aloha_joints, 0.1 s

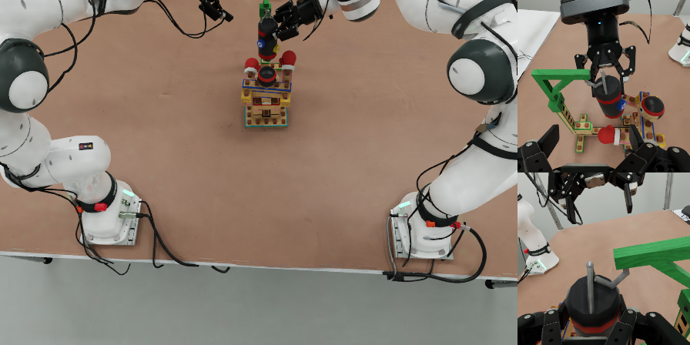R joints 31 16 4 -109 75 126 -100, 472 11 316, -15 86 -49, 98 6 -19, 61. L joints 13 -5 -42 -118 -54 128 87, 487 116 387, 4 -71 -71, -100 -6 1, 89. Camera -307 -3 1138, 36 2 -93, 5 -100 -1
[0.231, -0.084, -0.739, -2.066, -0.942, 2.237, 1.523, 1.00, 0.538, 0.275, 0.070, -1.895, 1.308, 2.196, -1.752, 0.68]

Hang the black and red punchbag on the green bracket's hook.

[0.231, -0.084, -0.739, -2.066, -0.942, 2.237, 1.523, 1.00, 0.538, 0.331, 0.062, -1.826, 1.268, 2.175, -1.714, 0.23]
